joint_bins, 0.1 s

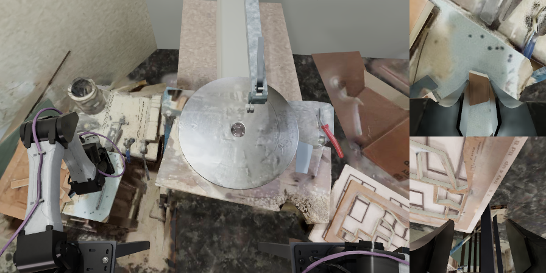R joints -98 156 66 2 -1 4, -37 -600 -251, 1 -3 -100, -97 22 -2, 70. L joints 11 186 63 67 -5 -7, 304 379 -352, 54 19 -82, 34 -94 0, 25. Camera 55 1 738, 32 0 -95, 1 -100 0

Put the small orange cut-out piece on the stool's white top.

128 128 128 128 128 128 207 128 128 128 131 128 128 124
